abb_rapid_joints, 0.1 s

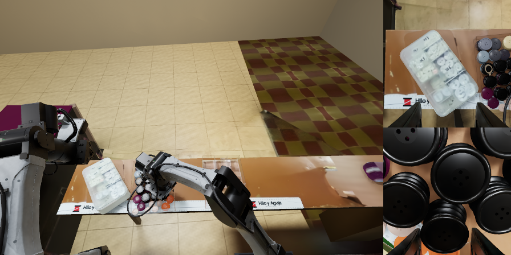R joints 55 131 107 -64 0 1, 257 94 37, 2 3 -100, 81 -59 0, 41. L joints 14 78 98 -83 5 12, 279 327 305, 46 1 -89, 0 -100 -1, 43. Camera -53 -2 815, 65 -3 -76, -3 -100 1
T_ROB_R: MoveAbsJ [55.0,130.6,107.4,-64.3,-0.1,1.3], vmax, fine, tool0;
T_ROB_R: g_MoveTo 41.0;
T_ROB_L: MoveAbsJ [13.5,77.8,97.8,-83.0,5.3,12.3], vmax, fine, tool0;
T_ROB_L: g_MoveTo 43.0;

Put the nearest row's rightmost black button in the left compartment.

T_ROB_R: MoveAbsJ [55.0,130.6,107.4,-64.3,-0.1,1.4], vmax, fine, tool0;
T_ROB_R: g_MoveTo 32.1;
T_ROB_L: g_MoveTo 42.3;
